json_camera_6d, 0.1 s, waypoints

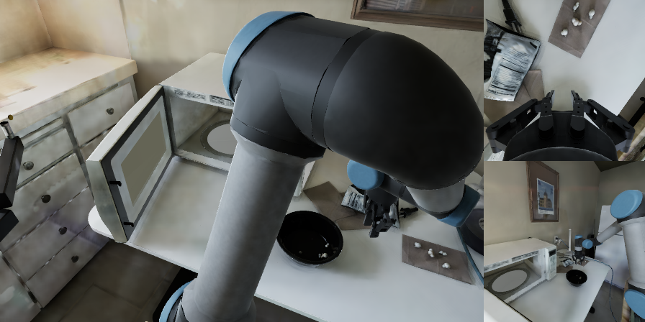R 352 177 841, 0 84 55, 2 55 -84, 37. Camera 728, 1 -80 -60
{"arm": {"position": [0.352, 0.177, 0.841], "rotation": [1.000, -0.006, 0.016, 0.016, 0.549, -0.836], "gripper": 0.037}}

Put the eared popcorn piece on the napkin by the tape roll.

{"arm": {"position": [0.229, 0.189, 0.823], "rotation": [1.000, -0.009, 0.005, 0.010, 0.537, -0.844], "gripper": 0.037}}
